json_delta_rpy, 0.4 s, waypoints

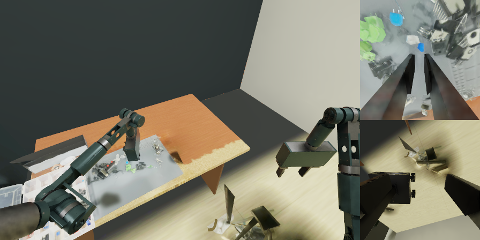R 472 -423 139, -1 -1 -100, 3 -100 1, 80. L 642 218 15, 4 0 -100, 99 11 4, 13. Base. Camera 109 0 725, 75 0 -66, 0 -100 0

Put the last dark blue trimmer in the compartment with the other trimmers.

{"right": {"position": {"x": -0.1, "y": -0.1, "z": 0.0}, "rotation": {"roll": 0.0, "pitch": 0.0, "yaw": 0.1}}, "left": {"position": {"x": 1.2, "y": 4.2, "z": -1.5}, "rotation": {"roll": -0.2, "pitch": 0.3, "yaw": 0.1}, "grip": 0.16}}
